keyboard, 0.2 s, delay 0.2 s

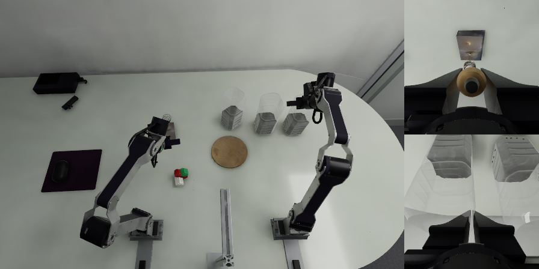R 411 780 619, -6 82 57, -100 -2 -8, 2. L -186 783 430, -7 84 53, -99 0 -13, 24. Camera 989, -2 86 51, 100 2 0

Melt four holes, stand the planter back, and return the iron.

R> w1 l1 z39 L> x24
